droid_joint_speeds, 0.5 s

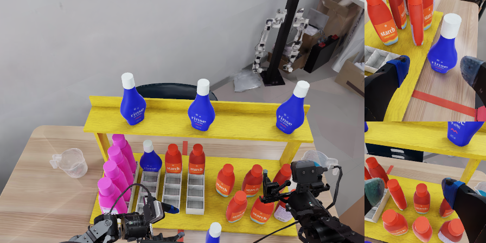R joints 29 107 -68 126 88 -11 32, 302 -250 323, 93 22 -31, 23 -97 1, 67. L joints -3 -44 37 105 -22 -34 1, 206 -1 187, 26 -90 -34, -96 -28 1, 59. Camera -79 -25 940, 65 4 -76, 5 -100 0

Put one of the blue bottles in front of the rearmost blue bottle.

[0.03, -0.01, -0.02, 0.00, -0.01, 0.00, -0.01, 0.25, -0.36, 0.06, 0.43, -0.18, 0.03, -0.02, -0.09, 0.34]
